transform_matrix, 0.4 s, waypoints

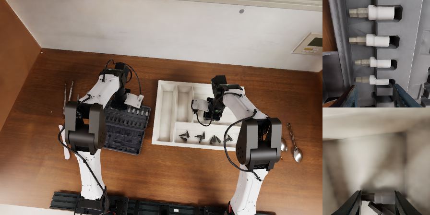R 427 -163 17, 1 12 -99, 100 -9 0, 34. L 424 240 35, -2 1 -100, -100 9 2, 36. Camera 58 35 845, 43 3 -90, 10 -99 2
right matrix: 0.092 0.996 0.008 0.427 0.988 -0.092 0.122 -0.163 0.123 -0.003 -0.992 0.017; gripper: 0.034
left matrix: -0.089 -0.996 -0.018 0.424 -0.996 0.089 0.011 0.240 -0.010 0.019 -1.000 0.035; gripper: 0.036

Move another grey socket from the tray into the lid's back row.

right matrix: 0.088 0.990 0.112 0.432 0.984 -0.103 0.144 -0.162 0.154 0.097 -0.983 0.074; gripper: 0.027
left matrix: -0.015 -0.997 0.069 0.425 -0.998 0.012 -0.056 0.226 0.055 -0.070 -0.996 0.075
